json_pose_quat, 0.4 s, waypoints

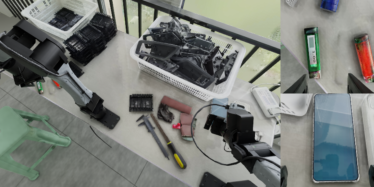R 238 -176 62, 64 17 -75, 24 -97 -2, 97. L -47 643 64, 11 14 -98, 86 -51 2, 47. Camera -114 2 695, 39 26 -88, 54 -84 -1
{"right": {"position": [0.238, -0.176, 0.062], "rotation": [0.052, -0.929, -0.110, -0.349], "gripper": 0.097}, "left": {"position": [-0.047, 0.643, 0.064], "rotation": [0.032, -0.866, -0.492, -0.082], "gripper": 0.047}}

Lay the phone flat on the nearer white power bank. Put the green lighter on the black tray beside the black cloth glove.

{"right": {"position": [0.230, -0.179, 0.043], "rotation": [0.039, -0.939, -0.120, -0.321], "gripper": 0.098}, "left": {"position": [-0.057, 0.656, 0.054], "rotation": [0.048, -0.858, -0.506, -0.081], "gripper": 0.045}}
